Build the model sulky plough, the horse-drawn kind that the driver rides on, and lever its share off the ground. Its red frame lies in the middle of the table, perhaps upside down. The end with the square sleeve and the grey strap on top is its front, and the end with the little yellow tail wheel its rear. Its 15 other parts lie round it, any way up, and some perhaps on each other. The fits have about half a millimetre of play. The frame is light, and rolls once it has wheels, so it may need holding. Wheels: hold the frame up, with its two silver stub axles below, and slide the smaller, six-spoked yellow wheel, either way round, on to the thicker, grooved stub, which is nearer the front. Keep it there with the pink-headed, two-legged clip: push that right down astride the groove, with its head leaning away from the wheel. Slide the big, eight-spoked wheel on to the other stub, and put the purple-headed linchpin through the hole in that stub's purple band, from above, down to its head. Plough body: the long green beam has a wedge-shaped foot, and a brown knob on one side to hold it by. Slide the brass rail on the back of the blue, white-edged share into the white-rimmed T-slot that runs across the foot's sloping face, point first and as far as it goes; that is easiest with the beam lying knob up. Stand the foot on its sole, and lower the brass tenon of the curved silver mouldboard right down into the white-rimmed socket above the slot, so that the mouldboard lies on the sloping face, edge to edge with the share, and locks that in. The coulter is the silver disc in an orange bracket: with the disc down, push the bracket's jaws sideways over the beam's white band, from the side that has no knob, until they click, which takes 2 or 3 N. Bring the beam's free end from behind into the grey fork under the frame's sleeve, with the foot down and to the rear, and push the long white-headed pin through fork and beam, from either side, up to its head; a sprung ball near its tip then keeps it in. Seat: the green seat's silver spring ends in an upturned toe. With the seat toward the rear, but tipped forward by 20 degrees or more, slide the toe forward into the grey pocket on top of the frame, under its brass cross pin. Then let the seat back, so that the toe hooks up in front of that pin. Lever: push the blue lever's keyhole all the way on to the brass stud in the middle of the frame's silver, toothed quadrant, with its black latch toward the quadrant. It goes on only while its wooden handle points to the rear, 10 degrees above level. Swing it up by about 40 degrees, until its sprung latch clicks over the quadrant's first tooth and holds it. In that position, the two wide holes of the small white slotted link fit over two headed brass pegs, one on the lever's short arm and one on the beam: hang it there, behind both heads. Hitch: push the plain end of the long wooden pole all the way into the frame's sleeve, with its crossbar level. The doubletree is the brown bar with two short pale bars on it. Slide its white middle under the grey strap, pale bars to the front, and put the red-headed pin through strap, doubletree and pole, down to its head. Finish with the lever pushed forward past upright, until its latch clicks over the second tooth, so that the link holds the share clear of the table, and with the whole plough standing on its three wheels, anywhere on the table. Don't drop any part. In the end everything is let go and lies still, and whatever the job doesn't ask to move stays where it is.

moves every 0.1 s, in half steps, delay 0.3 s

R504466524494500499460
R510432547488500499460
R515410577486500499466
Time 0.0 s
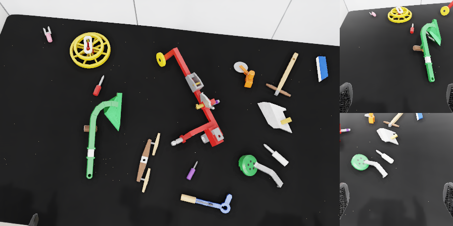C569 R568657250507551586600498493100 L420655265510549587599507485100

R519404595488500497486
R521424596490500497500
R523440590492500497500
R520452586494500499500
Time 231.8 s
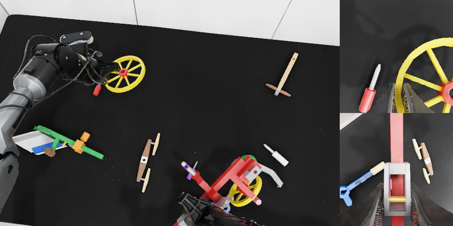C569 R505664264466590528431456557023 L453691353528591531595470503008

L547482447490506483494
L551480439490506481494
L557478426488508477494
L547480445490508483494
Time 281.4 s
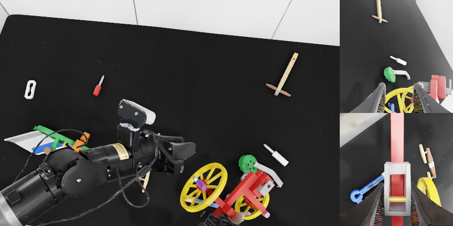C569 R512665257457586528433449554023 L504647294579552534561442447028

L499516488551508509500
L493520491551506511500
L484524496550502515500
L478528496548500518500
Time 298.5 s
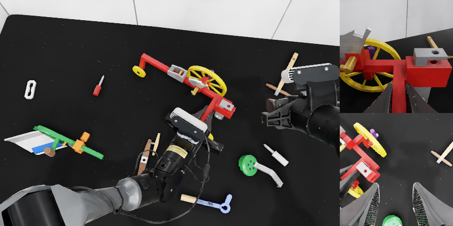C569 R549648317481580557598510518034 L519678324552525581584500446012

R545532556501530494500
R548534558501532492500
R543532556503530492500
R546534558505530491500
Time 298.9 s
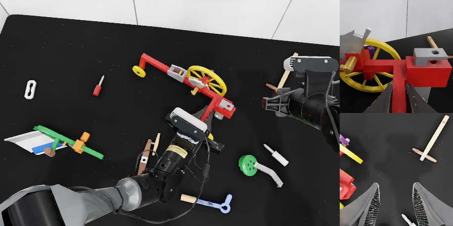C569 R556656324494582556600506501034 L519678324552525581584500446012

R546536560507530493500
R544538562507530493500
R544542564509528493500
R542544564511528493500
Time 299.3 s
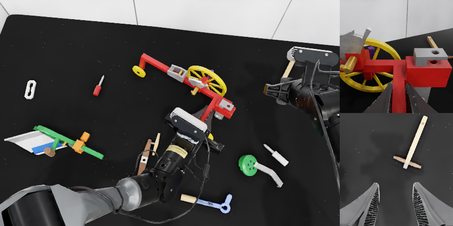C569 R562662331506583556599502487034 L519678324552525581584500446012

R542544564511528493500
R536546565514526495500
R534550565514522495500
R530548559514520495500
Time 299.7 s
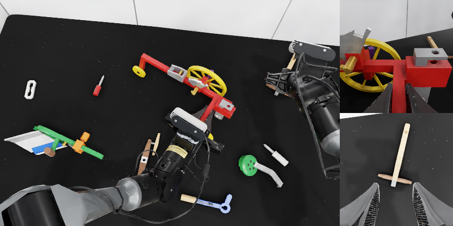C569 R569672342520580557595498469034 L519678324552525581584500446012

R522532544512514497500
R517524537510510499500
R513522533510508499500
R511522531510506499500
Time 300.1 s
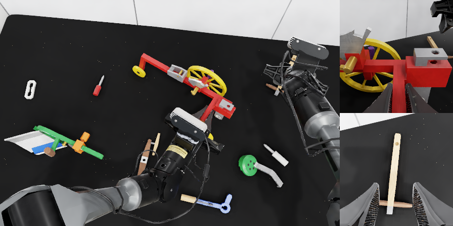C569 R574682351530576558591497458034 L519678324552525581584500446012

R510520525508506499500
R508514523506506499500
R510510519506506499500
R510508517506504499500
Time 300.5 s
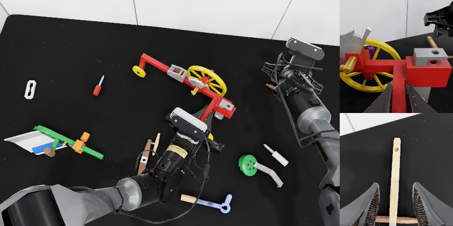C569 R575687355532573560589498454034 L519678324552525581584500446012

R508506517504504500500
R508506517
R509506515504504498500
R509502511
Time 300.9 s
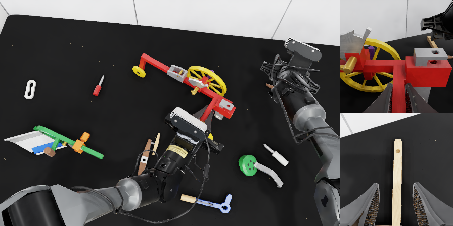C569 R575690358533572561588500452034 L519678324552525581584500446012

R509498507
R507494505
R505494506
R505494506
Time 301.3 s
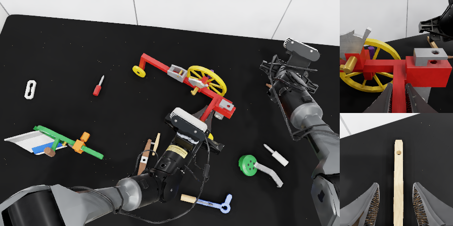C569 R576692359534572561587500451034 L519678324552525581584500446012

R505496506
R504496504
R504498502
R504498500
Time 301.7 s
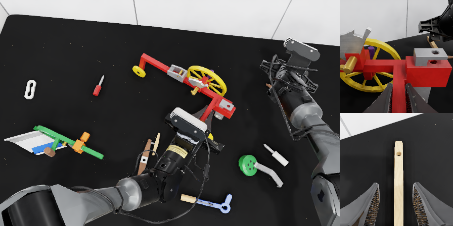C569 R576692359534571561587500451034 L519678324552525581584500446012

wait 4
R509514507
R511526515
R514534519
R507526515
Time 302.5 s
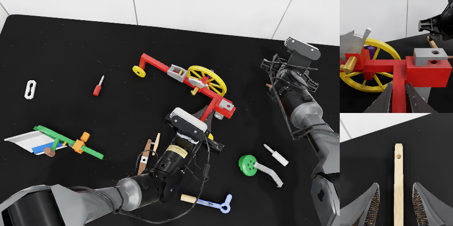C569 R576692360535571562587500451034 L519678324552525581584500446012

R503518514
R501512516
R501512516
R501512514
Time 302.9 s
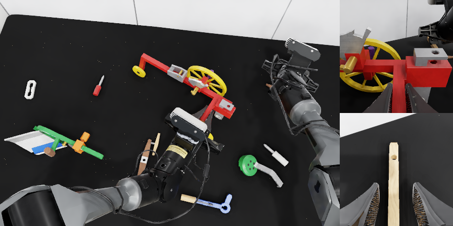C569 R579696362536571560587499450034 L519678324552525581584500446012

R501512512
R501512514
R501512514
R499508510
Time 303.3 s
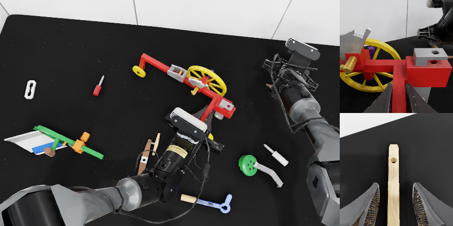C569 R580698363536571561587499450034 L519678324552525581584500446012

R497504506
R494500505
R494498505
R496498504
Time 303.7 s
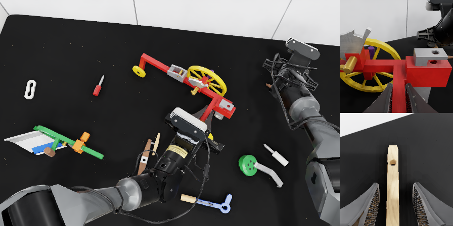C569 R581701365536571560586499450034 L519678324552525581584500446012

R496500502
hold
hold
hold
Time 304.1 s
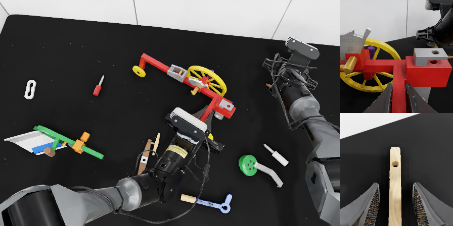C569 R581700366535571561587500450034 L519678324552525581584500446012

R500500500500500500466
R500500500500500500466
R500500500500500500481
R500500500500500500490
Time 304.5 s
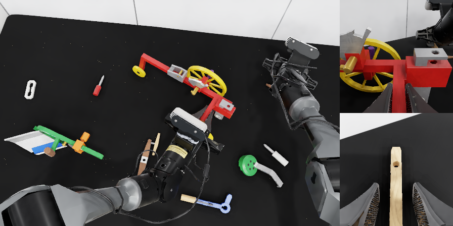C569 R581700366535571562587500450027 L519678324552525581584500446012

R500500500500500500490
R500500500500500500490
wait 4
R500482498
R500462498
R493448487498490500490
R484434477498482502490
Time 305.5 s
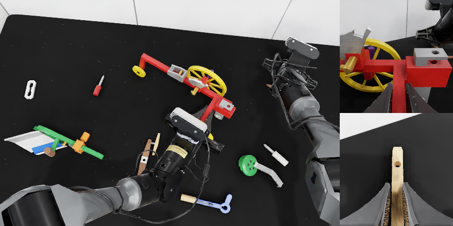C569 R581700366535571562587500451011 L519678324552525581584500446012

R476430460500470500490
R469436447502460500490
R464446439500454500490
R462450437498452500490
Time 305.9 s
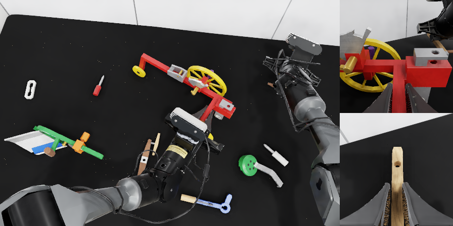C569 R579694364530571563590500457011 L519678324552525581584500446012

R462448439502452500490
R460444441506452499490
R462450441504452498490
R466460437500454498490
